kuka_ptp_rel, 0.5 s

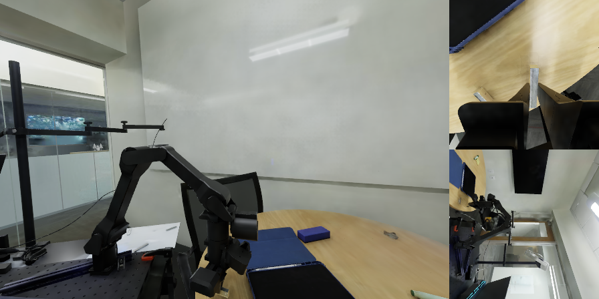R joints -97 118 78 -52 -1 11, 357 -45 39, -3 1 -100, -31 -95 0, 8. Camera 433 -491 436, -10 99 -7, 99 10 -4

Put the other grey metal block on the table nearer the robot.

PTP_REL {A1 0.61, A2 1.50, A3 -2.21, A4 4.16, A5 1.09, A6 0.61}
GRIP(0.0)
